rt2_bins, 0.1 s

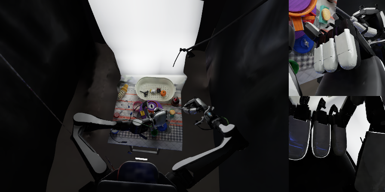R 454 -276 110, 16 98 -13, -95 18 24, 14, tips 36 90 69, 38 51 74, 22 74 7, 37 72 -7, 50 71 -23. L 390 -60 131, 47 15 -87, 27 -96 -2, 13, tips 25 -90 76, 25 -49 77, 19 -76 9, 34 -74 0, 49 -77 -18. Camera -94 -8 1162, 52 1 -86, 4 -100 1

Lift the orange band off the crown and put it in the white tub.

0 128 128 128 128 128 128 255 128 128 128 128 128 128 128 128 128 128 128 128 128 128 128 128 128 135 128 128 128 255 128 128 128 128 128 128 128 128 128 128 128 128 128 128 128
